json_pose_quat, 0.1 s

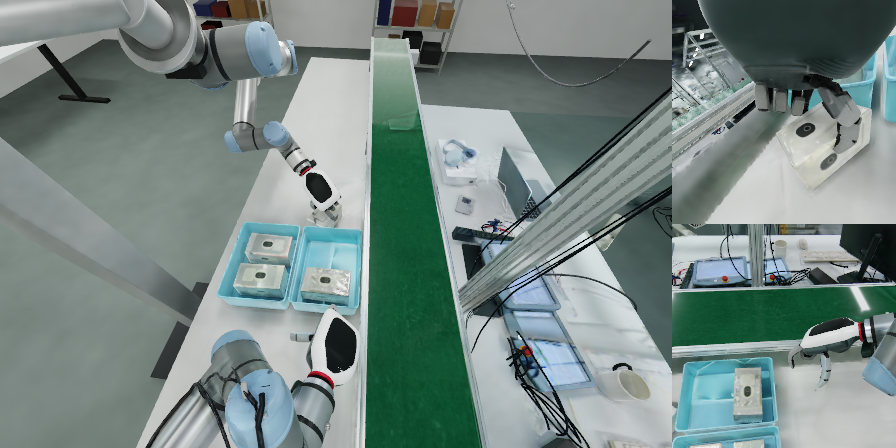R 431 -81 43, -60 29 -75, 69 66 -30, 91, tips 38 56 200, 45 164 207, 32 113 125, 3 132 142, -23 143 119. L 329 428 -100, 2 -2 -100, 96 -27 2, 76, tips -26 71 201, -32 161 208, -19 114 125, -3 124 104, 16 127 84. Camera 516 -231 739, -13 58 -81, 98 22 0
{"right": {"position": [0.431, -0.081, 0.043], "rotation": [0.357, -0.415, -0.837, 0.002], "gripper": 0.091, "thumb": [0.038, 0.056, 0.200], "index": [0.045, 0.164, 0.207], "middle": [0.032, 0.113, 0.125], "ring": [0.003, 0.132, 0.142], "little": [-0.023, 0.143, 0.119]}, "left": {"position": [0.329, 0.428, -0.100], "rotation": [0.012, 0.796, 0.605, 0.004], "gripper": 0.076, "thumb": [-0.026, 0.071, 0.201], "index": [-0.032, 0.161, 0.208], "middle": [-0.019, 0.114, 0.125], "ring": [-0.003, 0.124, 0.104], "little": [0.016, 0.127, 0.084]}}

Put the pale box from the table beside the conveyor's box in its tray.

{"right": {"rotation": [0.357, -0.415, -0.837, 0.001], "gripper": 0.096}, "left": {"position": [0.329, 0.429, -0.097], "rotation": [0.010, 0.796, 0.605, 0.001], "gripper": 0.063, "thumb": [-0.026, 0.070, 0.201], "index": [-0.032, 0.162, 0.208]}}
